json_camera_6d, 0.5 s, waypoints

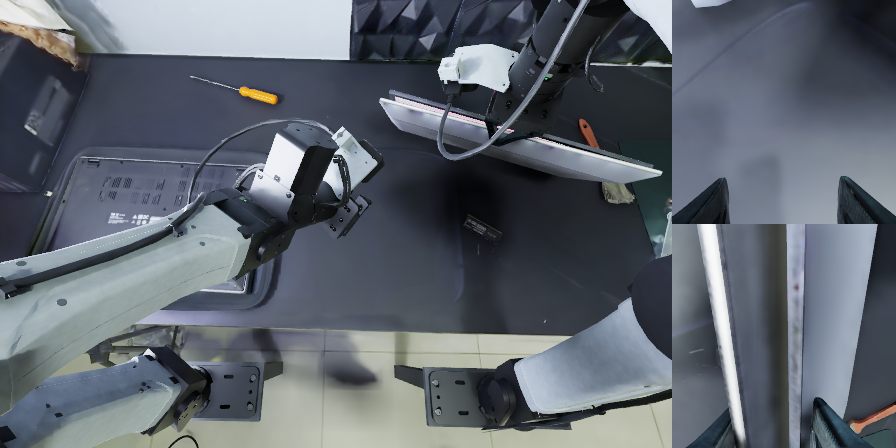R 227 -132 441, 8 30 95, 37 -90 25, 33. L 28 -51 526, 54 -20 81, 67 69 -28, 54. Camera 558, 0 -37 -93
{"right": {"position": [0.227, -0.132, 0.441], "rotation": [-0.926, -0.332, 0.178, 0.369, -0.896, 0.248], "gripper": 0.033}, "left": {"position": [0.028, -0.051, 0.526], "rotation": [0.511, -0.692, -0.510, 0.665, 0.694, -0.276], "gripper": 0.054}}

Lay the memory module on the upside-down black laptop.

{"right": {"position": [0.228, -0.132, 0.444], "rotation": [-0.923, -0.341, 0.178, 0.377, -0.894, 0.240], "gripper": 0.025}, "left": {"position": [0.100, -0.023, 0.534], "rotation": [0.476, -0.734, -0.484, 0.730, 0.637, -0.249], "gripper": 0.070}}
